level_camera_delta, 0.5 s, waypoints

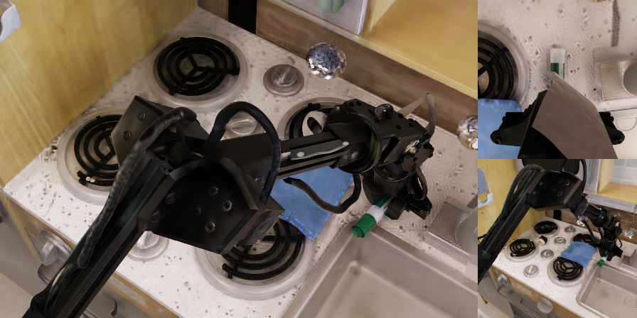R 167 638 386, 16 97 18, 73 0 -68, 16. Camera 659, 0 82 57, 100 0 0

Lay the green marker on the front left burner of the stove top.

R495467494501500499484
